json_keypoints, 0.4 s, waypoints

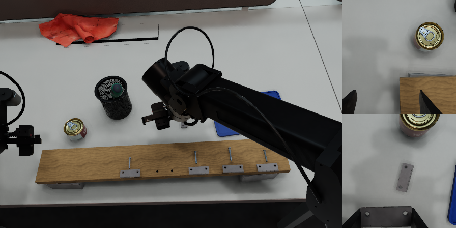R 367 25 89, 40 13 -91, 30 -96 0, 46. L 274 375 141, 50 1 -86, 0 -100 -1, 57. Camera -3 -10 691, 53 7 -85, 3 -100 -7
{"right": {"points": [318.6, 10.1, 198.4, 356.9, 56.6, 89.5, 376.3, -6.2, 89.4]}, "left": {"points": [214.0, 373.6, 244.4, 274.5, 335.9, 140.4, 274.2, 413.3, 140.9]}}

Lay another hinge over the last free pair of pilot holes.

{"right": {"points": [226.9, 35.3, 204.0, 272.4, 71.9, 94.9, 281.1, 11.8, 95.3]}, "left": {"points": [213.8, 373.3, 244.3, 274.2, 335.3, 140.3, 273.9, 413.2, 140.9]}}
